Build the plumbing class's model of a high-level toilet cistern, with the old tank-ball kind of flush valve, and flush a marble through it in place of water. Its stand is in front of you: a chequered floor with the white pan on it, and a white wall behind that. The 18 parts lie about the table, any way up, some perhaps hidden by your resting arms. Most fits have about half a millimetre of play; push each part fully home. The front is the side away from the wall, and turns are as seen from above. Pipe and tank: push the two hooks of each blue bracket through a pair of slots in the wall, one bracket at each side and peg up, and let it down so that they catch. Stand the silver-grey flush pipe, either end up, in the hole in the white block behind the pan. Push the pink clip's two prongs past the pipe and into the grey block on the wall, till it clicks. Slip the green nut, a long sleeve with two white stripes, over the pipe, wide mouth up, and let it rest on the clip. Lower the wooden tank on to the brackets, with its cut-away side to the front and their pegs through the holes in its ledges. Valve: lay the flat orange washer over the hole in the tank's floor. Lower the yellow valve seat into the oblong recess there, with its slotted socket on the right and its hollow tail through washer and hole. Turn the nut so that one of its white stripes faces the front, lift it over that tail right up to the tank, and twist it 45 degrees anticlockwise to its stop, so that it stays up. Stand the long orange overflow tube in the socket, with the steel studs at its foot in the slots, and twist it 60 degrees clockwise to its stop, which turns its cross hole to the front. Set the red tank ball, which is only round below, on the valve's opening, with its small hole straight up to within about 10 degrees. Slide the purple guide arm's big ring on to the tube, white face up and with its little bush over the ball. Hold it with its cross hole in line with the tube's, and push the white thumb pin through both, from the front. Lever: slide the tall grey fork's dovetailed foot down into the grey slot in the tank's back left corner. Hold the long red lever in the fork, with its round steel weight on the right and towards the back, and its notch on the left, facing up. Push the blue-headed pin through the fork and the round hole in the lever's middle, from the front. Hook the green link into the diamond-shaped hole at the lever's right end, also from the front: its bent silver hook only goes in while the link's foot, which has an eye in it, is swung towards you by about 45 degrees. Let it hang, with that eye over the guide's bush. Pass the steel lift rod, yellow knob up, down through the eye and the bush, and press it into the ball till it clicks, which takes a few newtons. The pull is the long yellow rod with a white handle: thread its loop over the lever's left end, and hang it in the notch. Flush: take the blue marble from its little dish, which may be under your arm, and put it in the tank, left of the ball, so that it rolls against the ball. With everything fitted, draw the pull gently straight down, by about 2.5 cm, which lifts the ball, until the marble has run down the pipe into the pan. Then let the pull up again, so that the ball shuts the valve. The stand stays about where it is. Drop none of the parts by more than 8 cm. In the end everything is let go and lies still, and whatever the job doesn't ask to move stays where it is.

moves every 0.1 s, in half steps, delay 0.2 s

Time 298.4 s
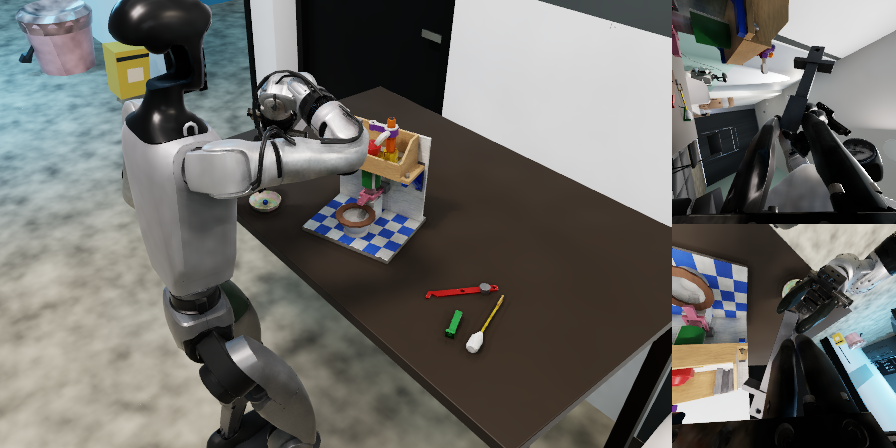C537 R473647510491584554402484509000e505614453 L473653508578441477452421538023e407666498

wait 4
R500498500502500500540
R500500500502500500540
R502500500500500500531
R502500500500500500512 L498496500
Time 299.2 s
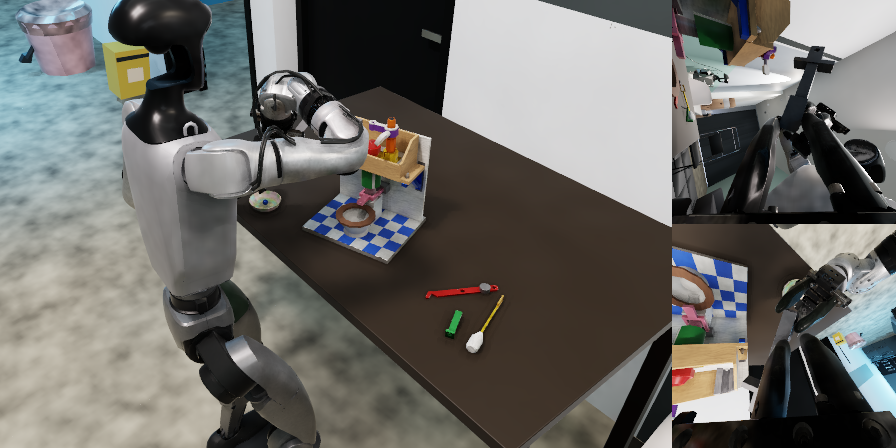C537 R473647510491584554402484509021e505614453 L473654509578442477452421537023e407666498

hold
hold
hold
hold
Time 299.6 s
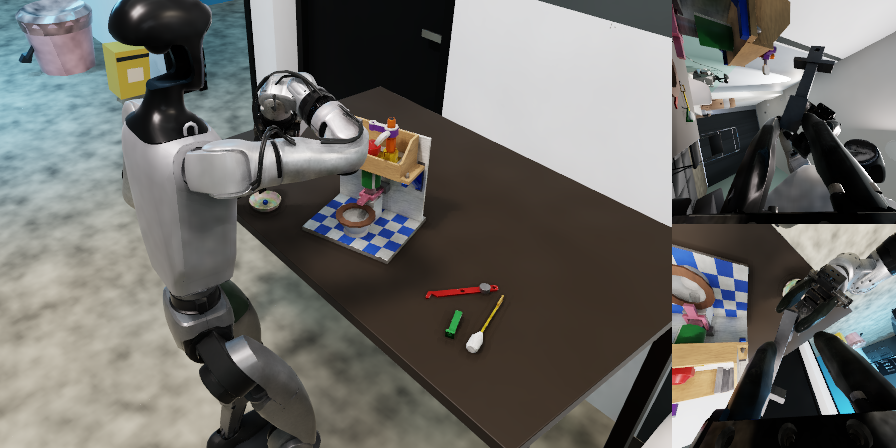C537 R473647510492584554402485509042e505614453 L473654509578442477452421537023e407666498

hold
hold
R502488492
R503476484
R501478486
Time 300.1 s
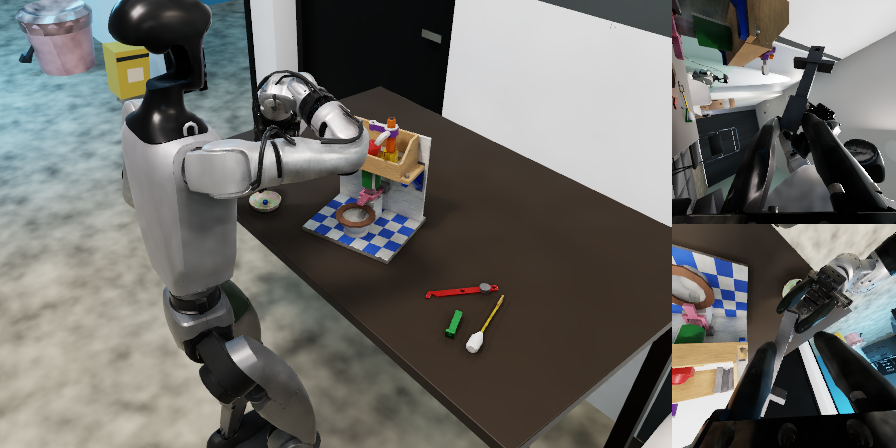C537 R473646510492583555402485509042e505614453 L473653509578442477452421537023e407666498

R497478484
R499480484
R499478484
R498486490
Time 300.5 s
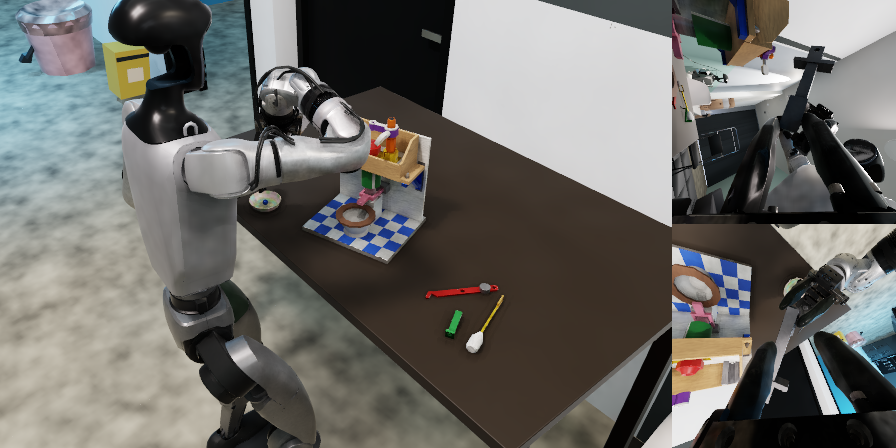C537 R475643507492583555402484510042e506612451 L473653509578442477452421537023e407666498

R498488492
R500488492
R502484490
R500484490
